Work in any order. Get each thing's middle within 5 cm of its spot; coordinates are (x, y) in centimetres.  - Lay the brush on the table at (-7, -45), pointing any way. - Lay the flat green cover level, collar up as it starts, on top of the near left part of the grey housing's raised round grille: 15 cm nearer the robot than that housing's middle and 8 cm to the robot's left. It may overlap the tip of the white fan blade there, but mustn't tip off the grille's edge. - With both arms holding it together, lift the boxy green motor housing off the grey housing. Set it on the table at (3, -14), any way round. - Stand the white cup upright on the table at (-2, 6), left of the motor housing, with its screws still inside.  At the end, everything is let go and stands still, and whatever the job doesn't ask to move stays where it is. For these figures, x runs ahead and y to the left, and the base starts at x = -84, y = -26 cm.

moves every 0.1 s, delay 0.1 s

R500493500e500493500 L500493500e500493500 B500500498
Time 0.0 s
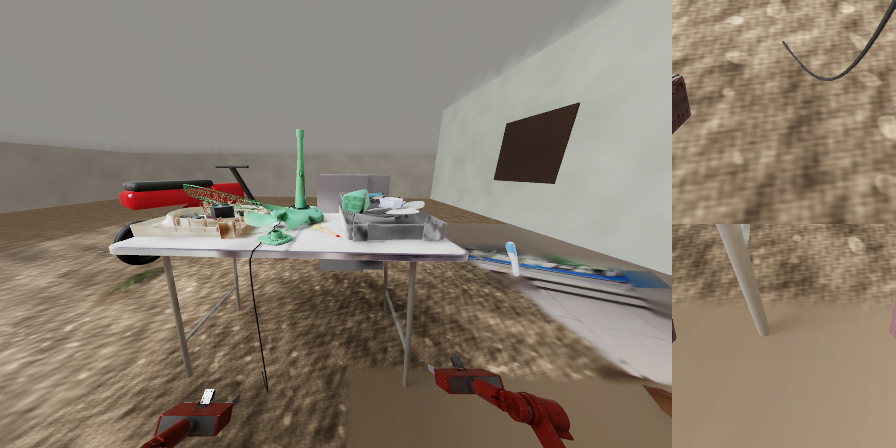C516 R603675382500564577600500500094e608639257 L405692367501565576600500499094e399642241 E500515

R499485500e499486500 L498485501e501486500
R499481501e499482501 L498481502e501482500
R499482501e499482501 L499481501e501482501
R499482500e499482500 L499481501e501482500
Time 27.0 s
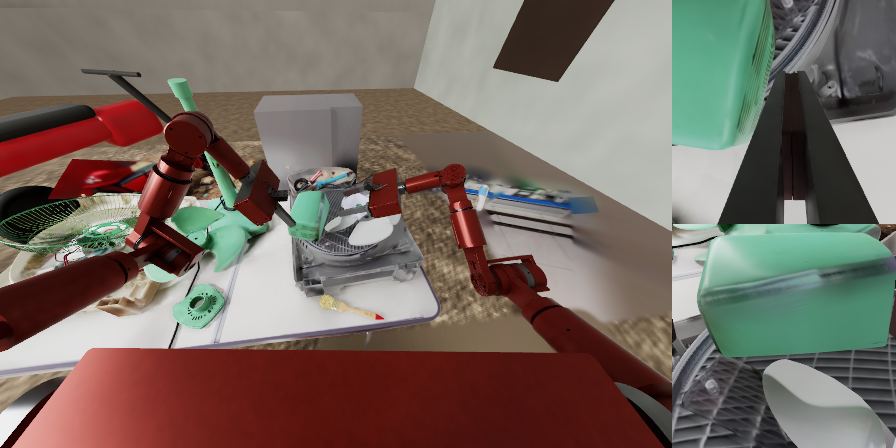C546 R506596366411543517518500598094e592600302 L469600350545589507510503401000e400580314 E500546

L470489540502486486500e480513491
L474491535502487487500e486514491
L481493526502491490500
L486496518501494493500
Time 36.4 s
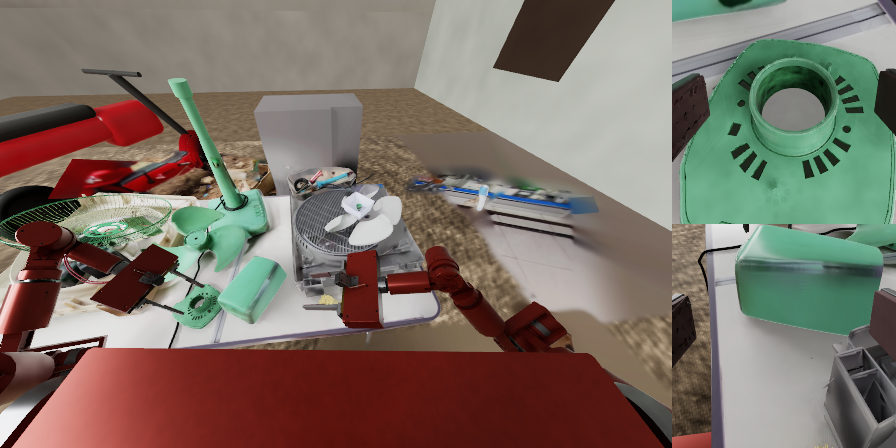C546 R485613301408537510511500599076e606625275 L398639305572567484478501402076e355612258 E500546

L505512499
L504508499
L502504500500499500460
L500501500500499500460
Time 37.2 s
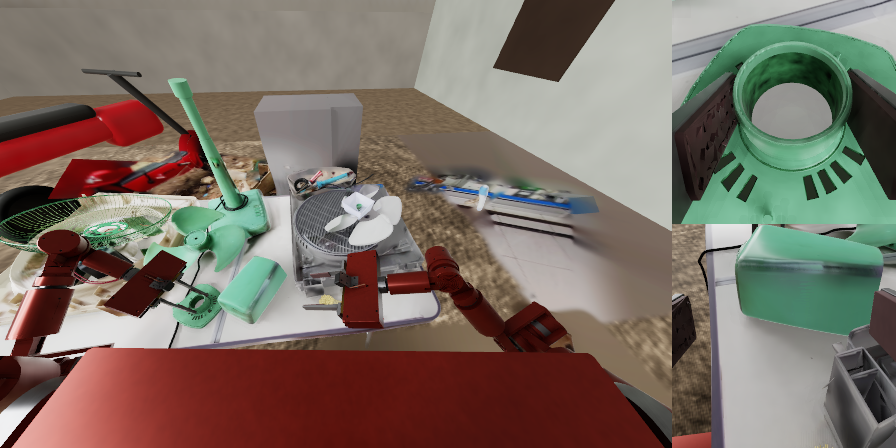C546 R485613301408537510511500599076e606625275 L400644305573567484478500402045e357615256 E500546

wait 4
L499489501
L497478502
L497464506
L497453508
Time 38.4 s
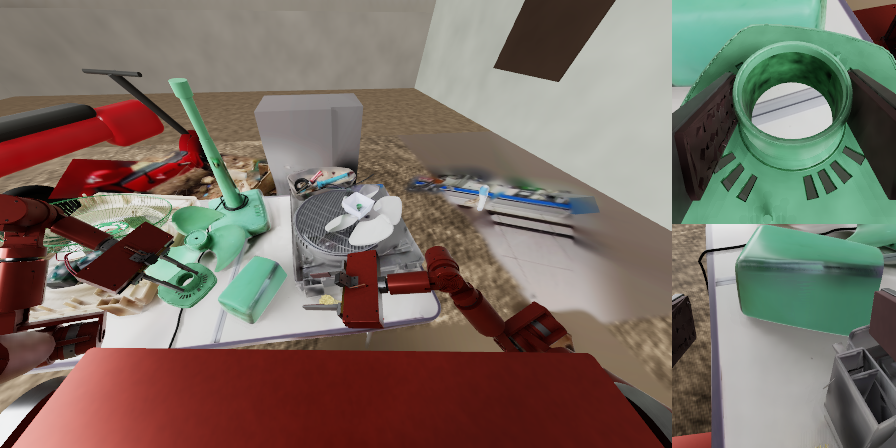C546 R485613301408537510511500599076e606625275 L404619312572567485479500402045e354605270 E500546

L548484524
L551492523
L553495522
L553496521
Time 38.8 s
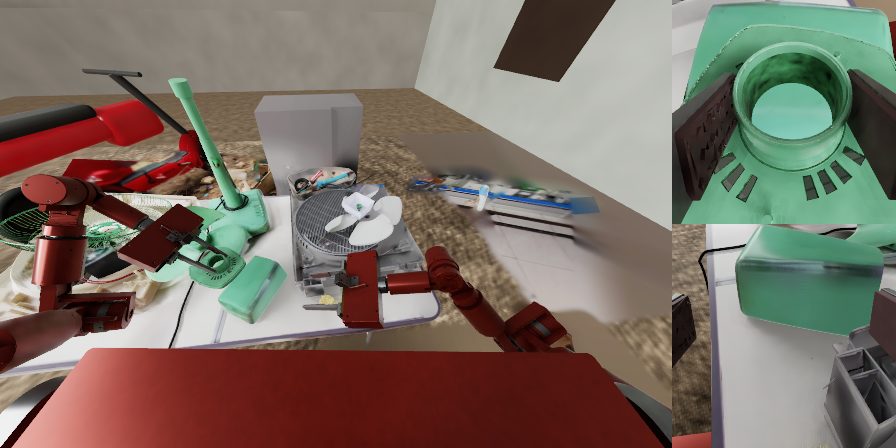C546 R485613301408537510511500599076e606625275 L425613322572567485479500402045e363603283 E500546

L554498519
L555498518
L555499518
L555500517
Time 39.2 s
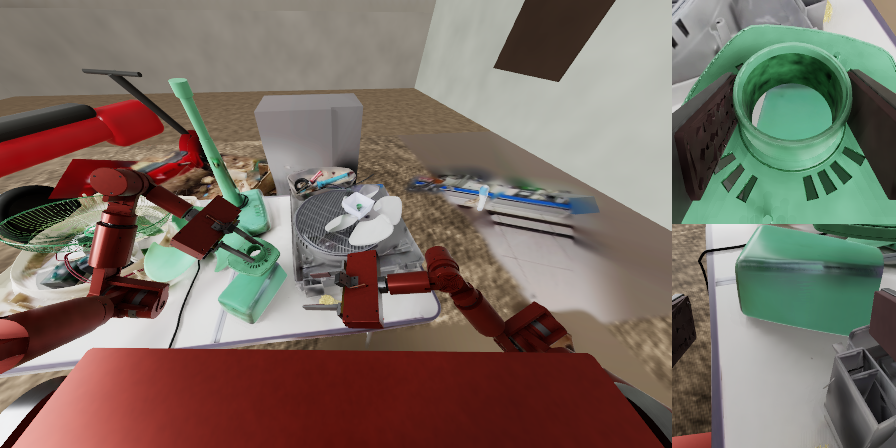C546 R485613301408537510511500599076e606625275 L448613330572567485479501402045e378604294 E500546

L555500516
L555500516
L555500516
L555500516
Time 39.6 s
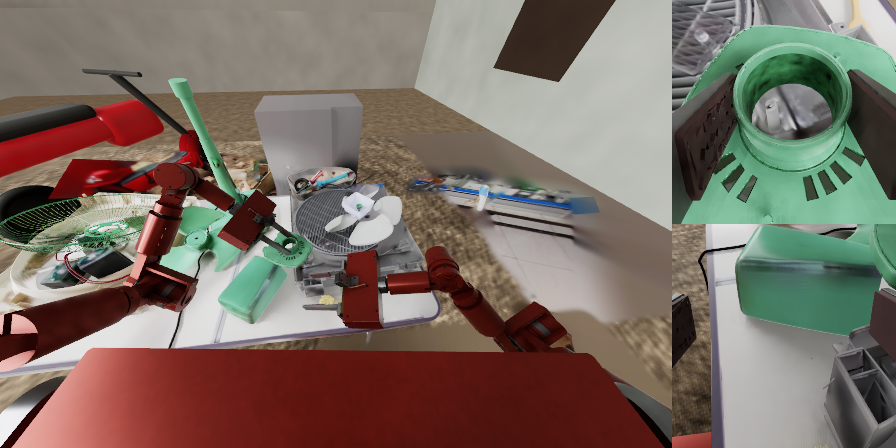C546 R485613301408537510511500599076e606625275 L472613337572567485479501402045e394602301 E500546

L555500516
L555500516
L542508512
L528516508
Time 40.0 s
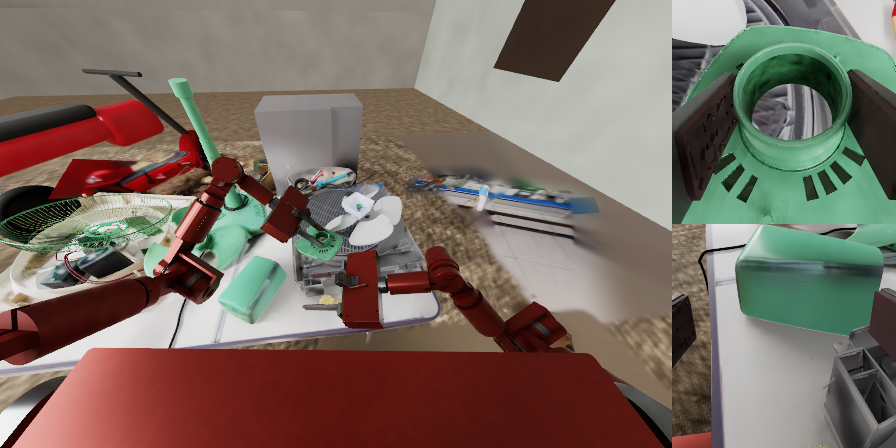C546 R485613301408537510511500599076e606625275 L496615344573567485479501402045e409597306 E500546

L513516503
L503513500e493501500
L501507500499500500523e491499501
L500501500499500500523
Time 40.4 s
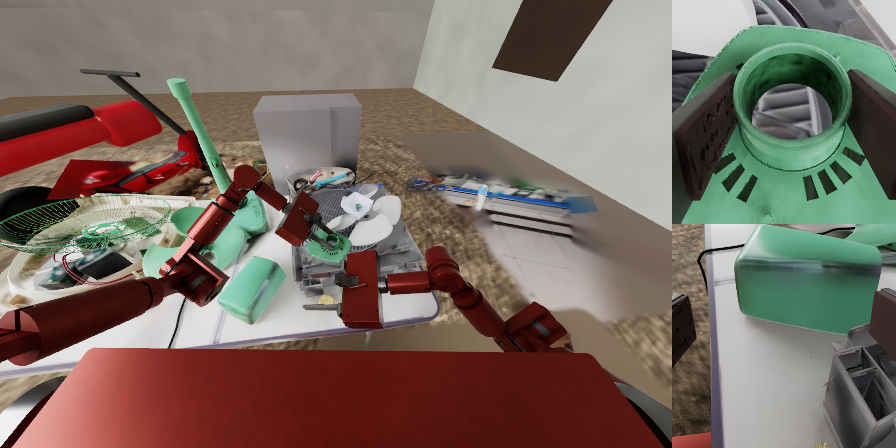C546 R485613301408537510511500599076e606625275 L501621346572567485479501402051e412597306 E500546

L500499500500500500517
hold
hold
hold
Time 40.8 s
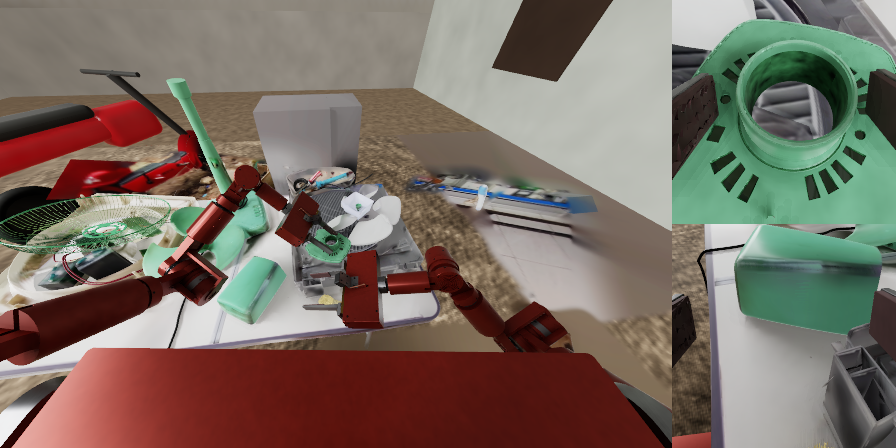C546 R485613301408537510511500599076e606625275 L501621346572567485479500402067e411596306 E500546

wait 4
L497491500500499500500
L494483500500498500500
L490471506499493498469
L487463512498488497468
L492473523497482497484
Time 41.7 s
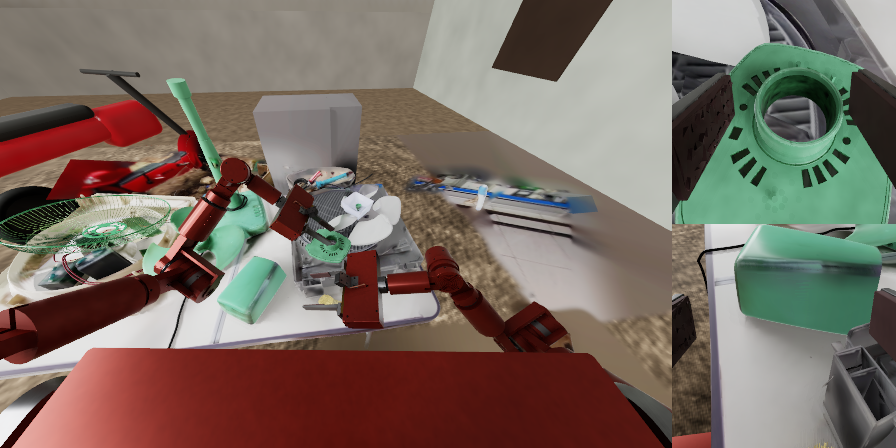C546 R485613301408537510511500599076e606625275 L498612347575566490487499401046e409595307 E500546

L498484531496477496500
L501491533496477495500e496508495
L502493534497477495500e499507496
L504494537497477496500
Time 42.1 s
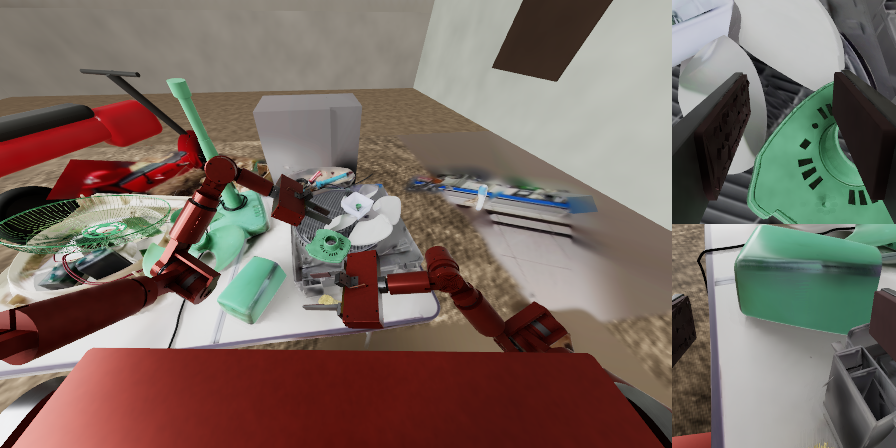C546 R485613301408537510511500599076e606625275 L497604363578560515525492404037e409597306 E500546

L507494539496477496500
L510493542496476496500
L511493544497476496500
L511493540498480497500e514488506
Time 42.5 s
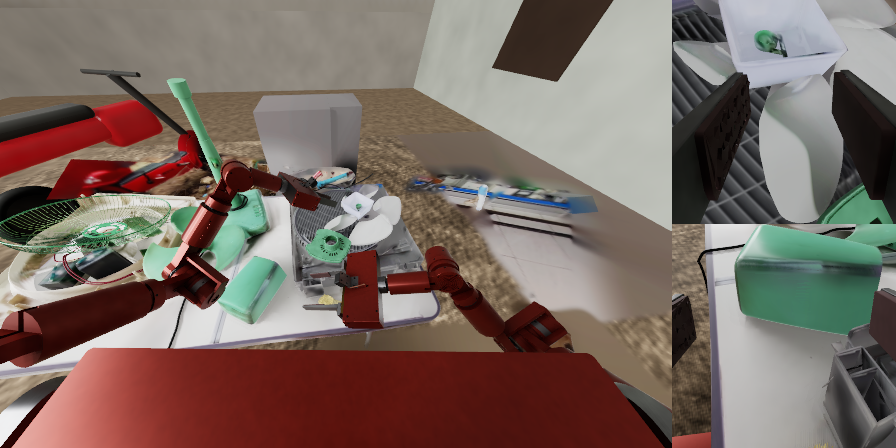C546 R485613301408537510511500599076e606625275 L500602379573558537554485417037e414598305 E500546

L511494536498482498500e510483509
L508495527499487499500
L506496519500491499500
L503497510499495499500
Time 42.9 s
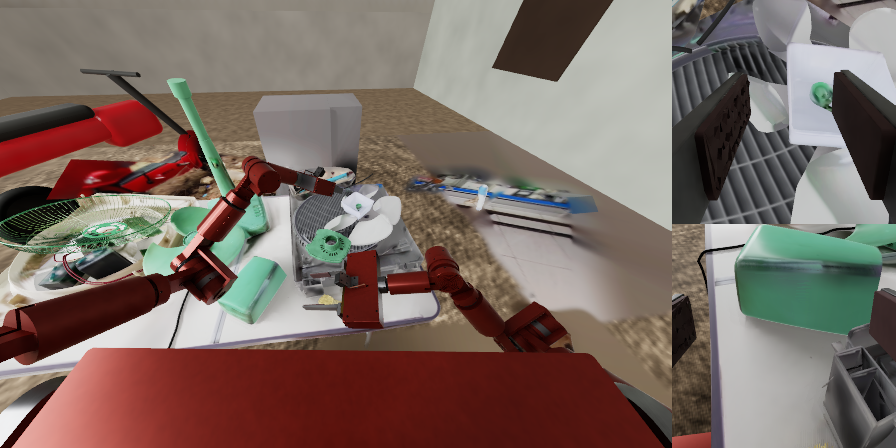C546 R485613301408537510511500599076e606625275 L504600394563557553573480435037e420593307 E500546

L501499501e495495504
Le493496503
hold
hold
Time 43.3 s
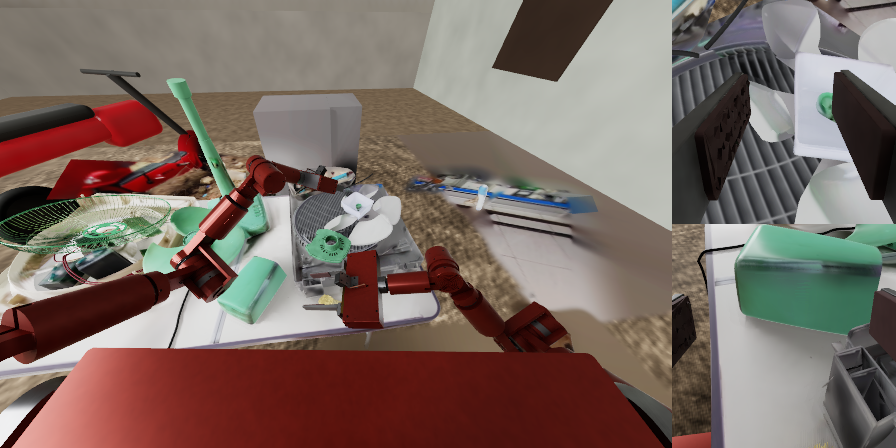C546 R485613301408537510511500599076e606625275 L504600394562557554574480435037e420592308 E500546

hold
L504505503501501500500
L509510505
L515518508500502500500
L519524510e502489506
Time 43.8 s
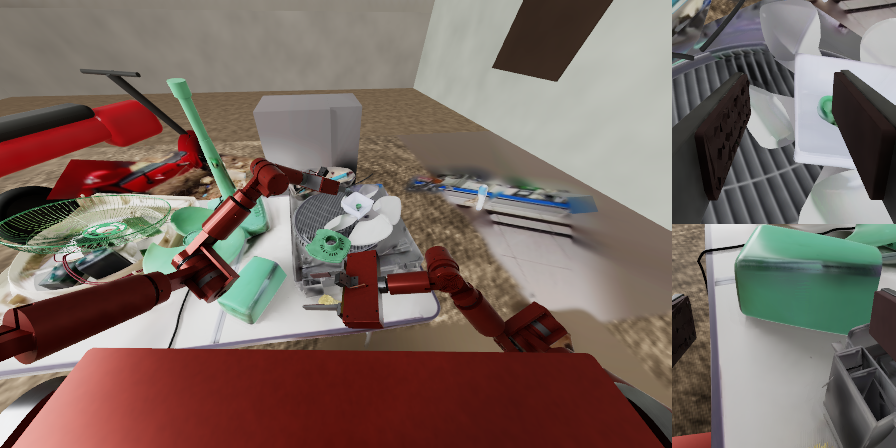C546 R485613301408537510511500599076e606625275 L507603396563556553573481434037e421591308 E500546

L518524509500501500500e500488506
L515523509
L512519507
L510515504
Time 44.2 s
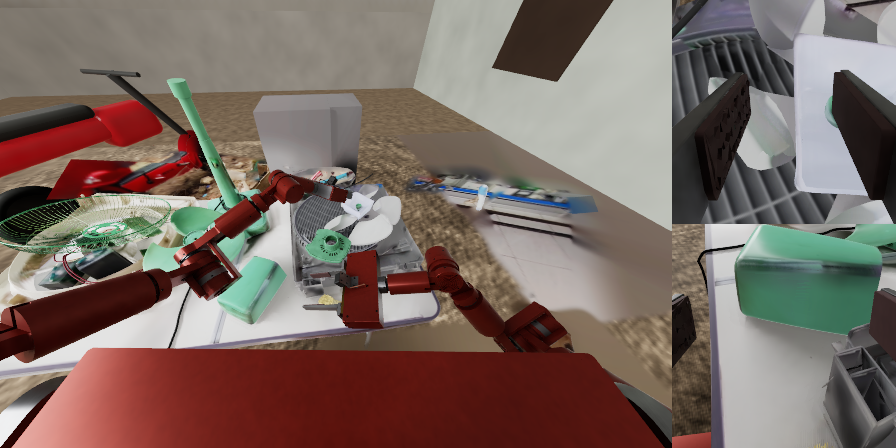C546 R485613301408537510511500599076e606625275 L514614400564557552572481433037e423588309 E500546

L507511503e500491504
L505508503e497489506
L502503502500501500463
L500500500500501500463
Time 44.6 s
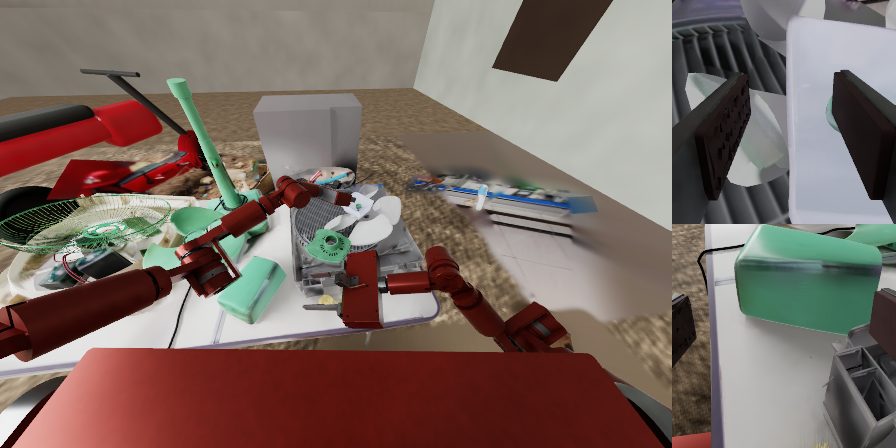C546 R485613301408537510511500599076e606625275 L517619401564557552571480433028e424586310 E500546

L500499500500500500481
hold
hold
hold
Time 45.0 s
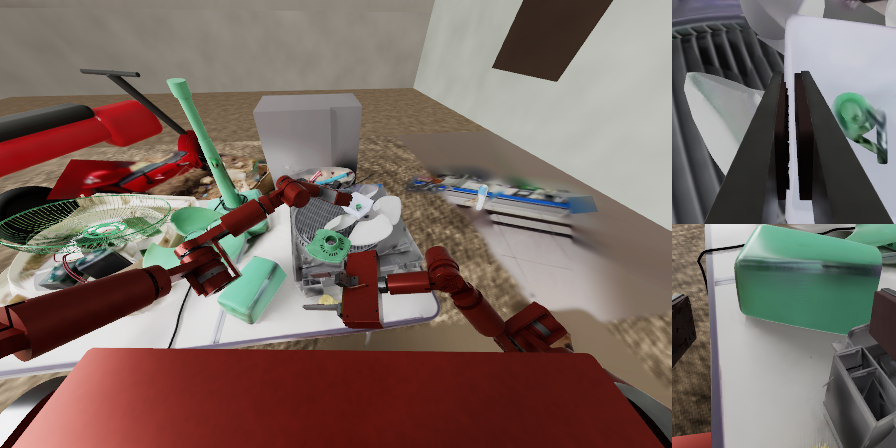C546 R485613301408537510511500599076e606625275 L517619401564557552571480433002e423586311 E500546

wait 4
L499489500
L498478499
L480480489500502500499
L461487480500505500499
L451495477500505501499e442514497
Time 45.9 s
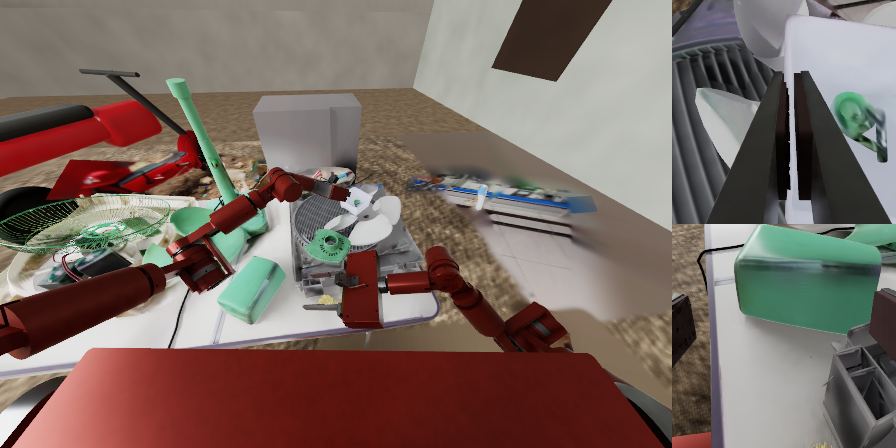C546 R485613301408537510511500599076e606625275 L509611397566557549569481430002e414587311 E500546

L448499475500505501499e441513493
L448500474500506500499
L448501473500505500499
L448500473500505500499
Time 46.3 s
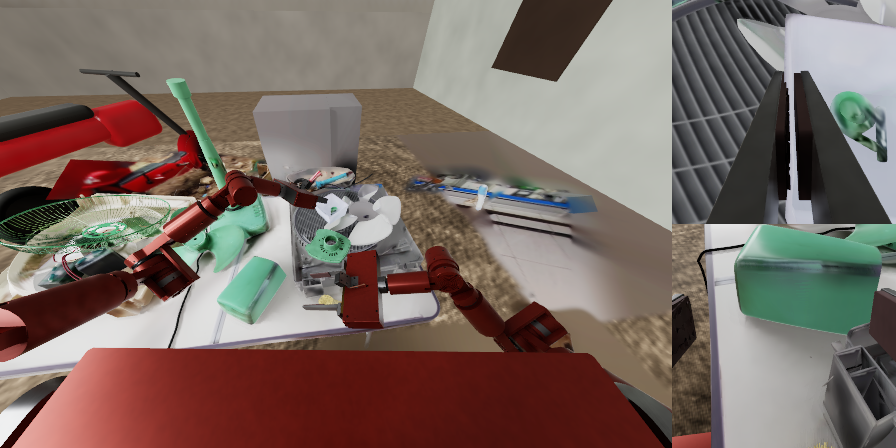C546 R485613301408537510511500599076e606625275 L488610385570556543562481424002e390592306 E500546

L449500473499506500499
L450501472499506501499
L450501471500506501499
L451501470500507500499
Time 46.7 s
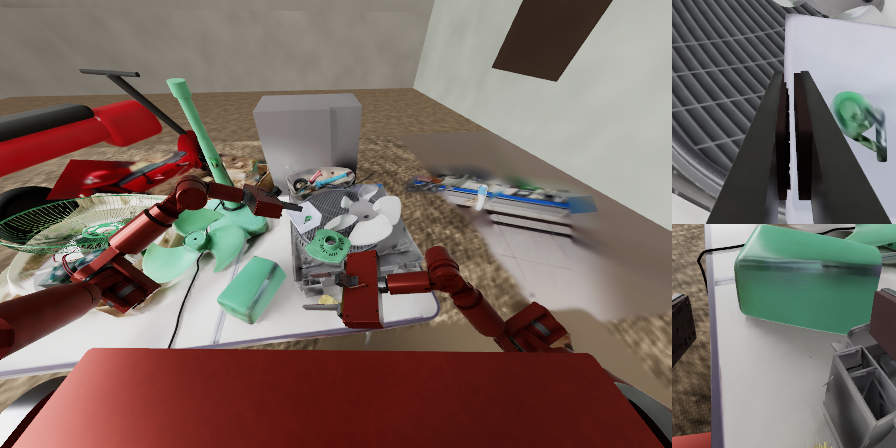C546 R485613301408537510511500599076e606625275 L469610374574557537556481419002e371592299 E500546

L452501469500507500499
L453502467499507500499e464497469
L454503466499508500499e467497467
L455503464500508500499
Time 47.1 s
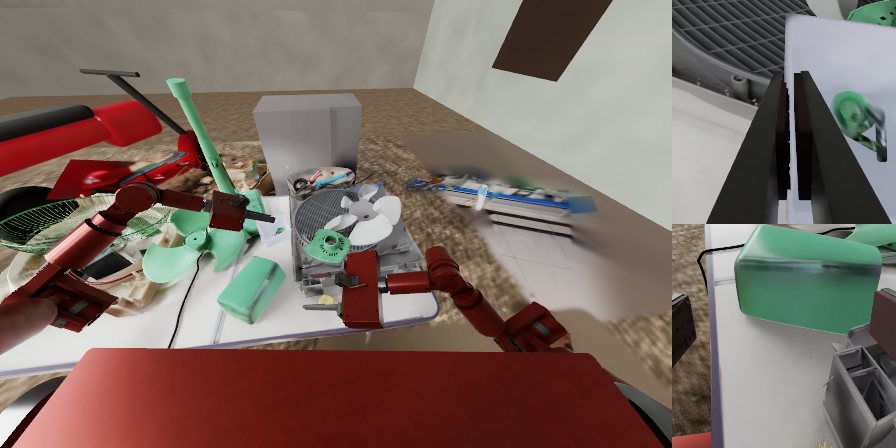C546 R485613301408537510511500599076e606625275 L448610360578557528546480413002e354591286 E500546

L456503463500508500499
L457504463499508500499
L457504462499509500499
L458505460499510500499
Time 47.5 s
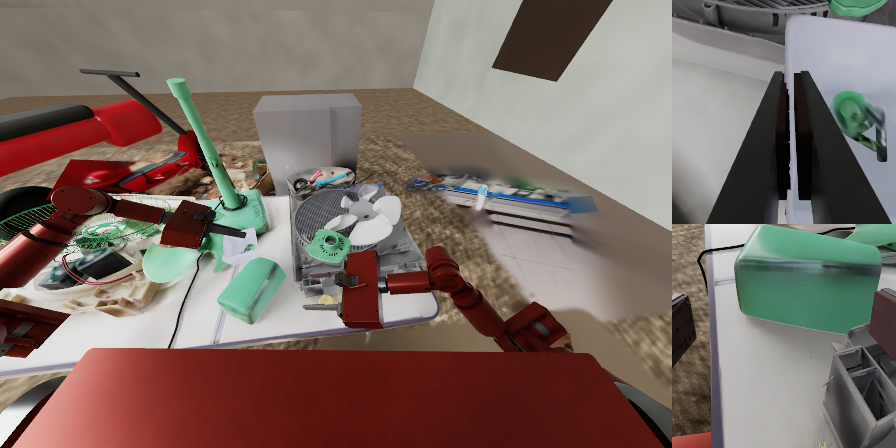C546 R485613301408537510511500599076e606625275 L429611344581556517533481408002e341587272 E500546

L459505460499509500499
L460506461500509500499
L461507461500509500499
L464512464499508500499
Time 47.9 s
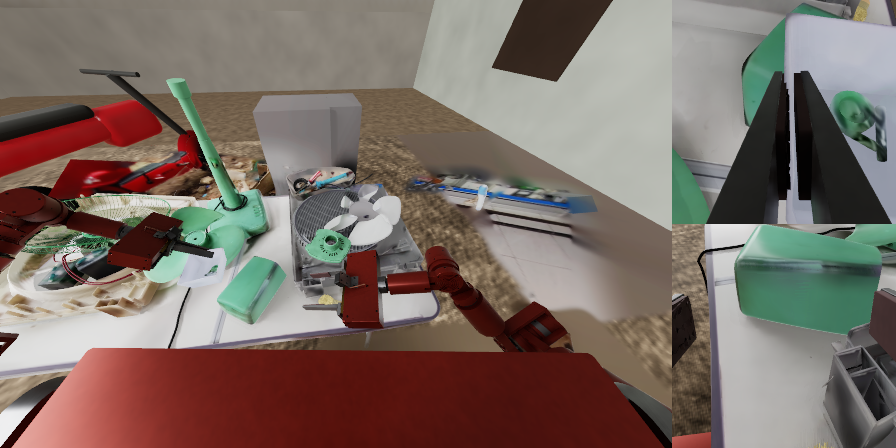C546 R485613301408537510511500599076e606625276 L411613327583556505519481404002e334583259 E500546

L467518467499508500499e498505481
L473525473499506500499e502512486
L480531479499505500499
L488534487500503500499
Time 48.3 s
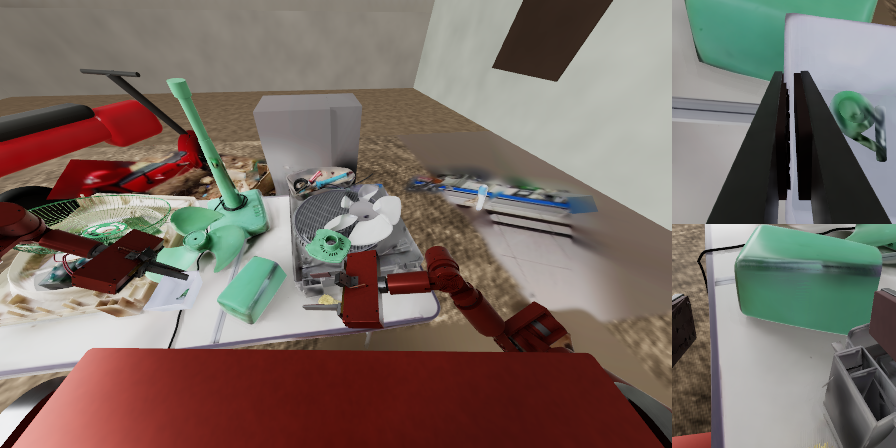C546 R485613301408537510511500599076e606625276 L398622314583556496508480402002e333584251 E500546

L494535493
L497532497
L499528499
L500520500
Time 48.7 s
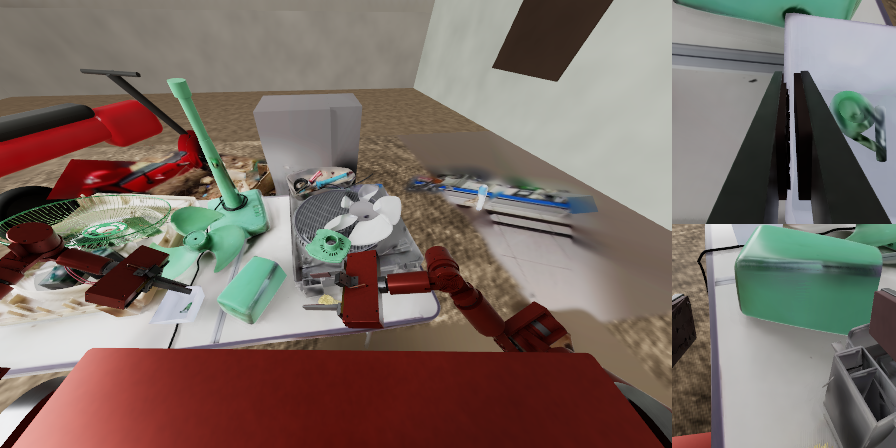C546 R485613301408537510511500599076e606625276 L395637311583556494507480402002e336590249 E500546

L500514500
L501507500500501500527
L500501500500501500527e503504502
L500499500500500500514
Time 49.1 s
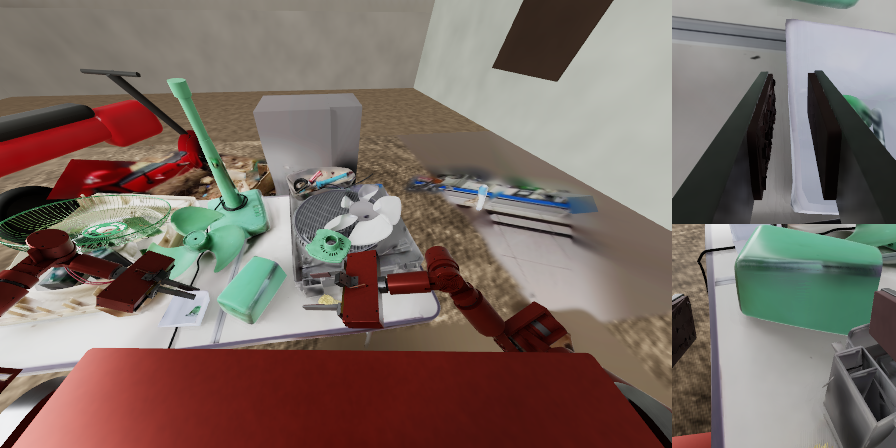C546 R485613301408537510511500599076e606625276 L395641311583556494506480402021e337593250 E500546

hold
hold
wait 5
L495491502
L490483503
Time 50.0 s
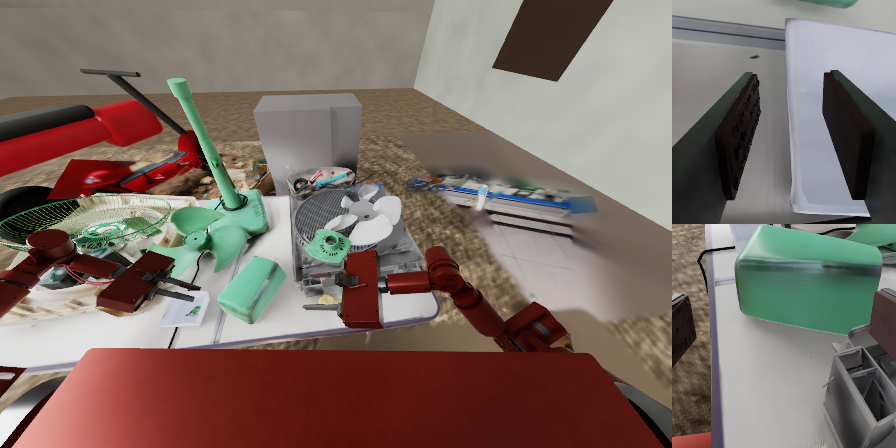C546 R485613301408537510511500599076e606625276 L395641311583556494506480402028e337593250 E500546

L484471504500500500532
L481461505500500500532
L484458505500500500516
L487459504
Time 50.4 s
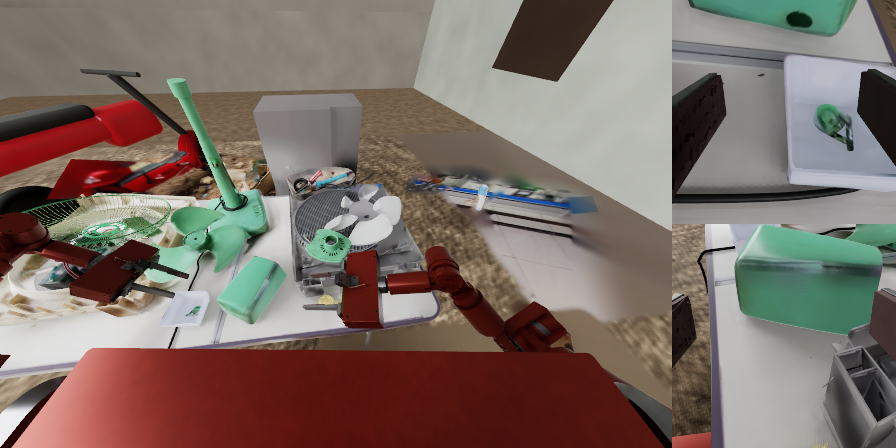C546 R485613301408537510511500599076e606625276 L387625313583556493506479402060e334585253 E500546

L491470503
L494479502e499494504
L497489501e500499502
L499497501
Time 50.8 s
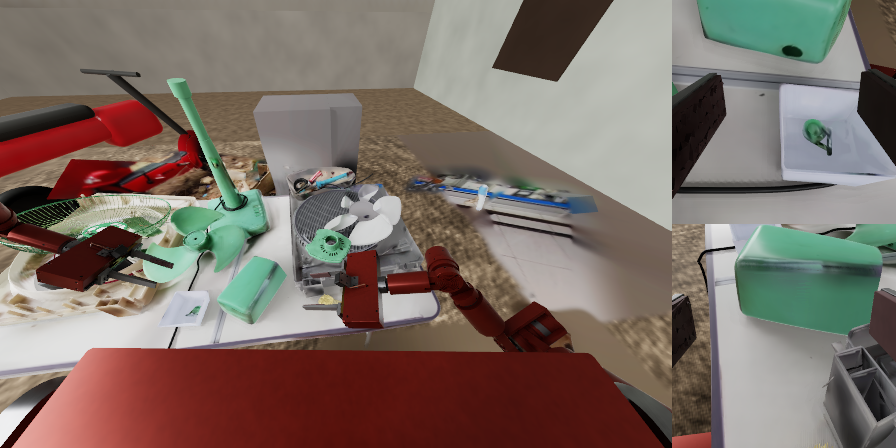C546 R485613301408537510511500599076e606625275 L384615314583556494506480402060e332581254 E500546

L500499500
hold
hold
hold
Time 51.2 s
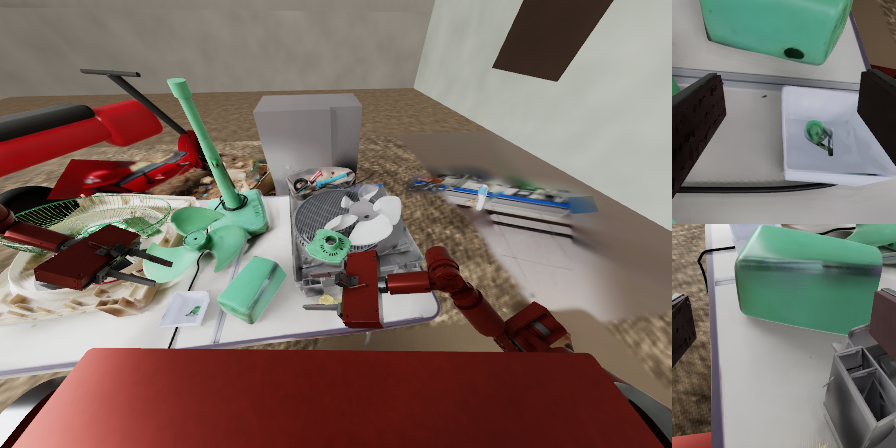C546 R485613301408537510511500599076e606625276 L384615314583556494507480402060e332580255 E500546

hold
hold
hold
hold
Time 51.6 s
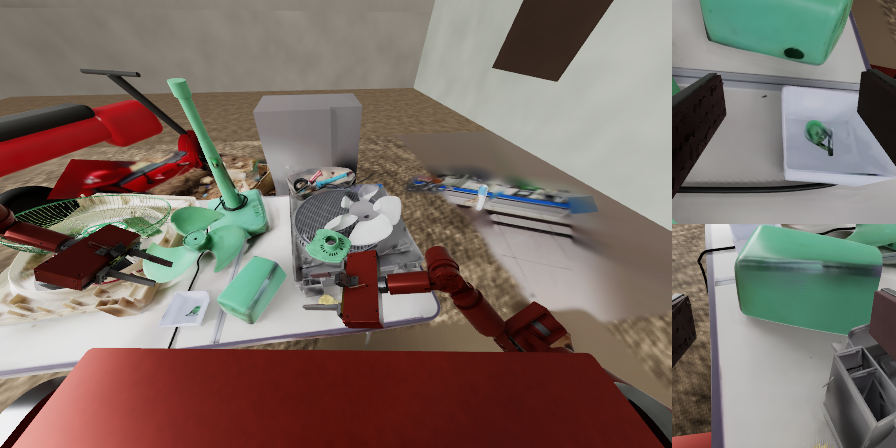C546 R485613301408537510511500599076e606625276 L384615314583556494507480402060e332580255 E500546

hold
hold
hold
hold
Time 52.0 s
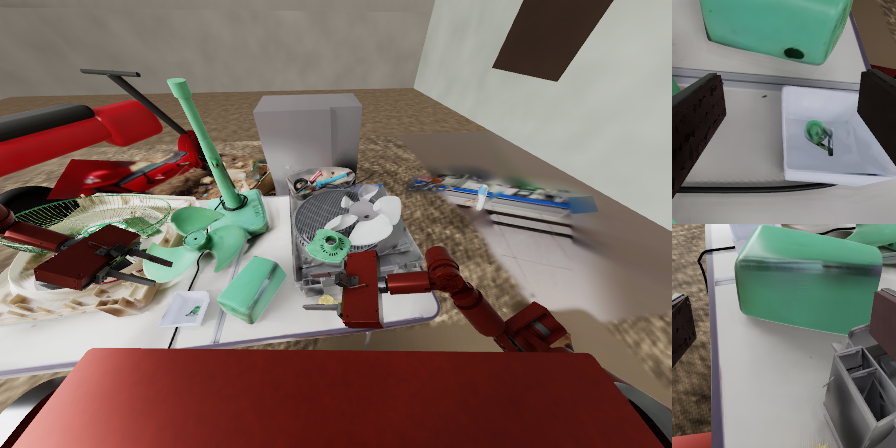C546 R485613301408537510511500599076e606625276 L384615314583556494507480402060e332580255 E500546

done
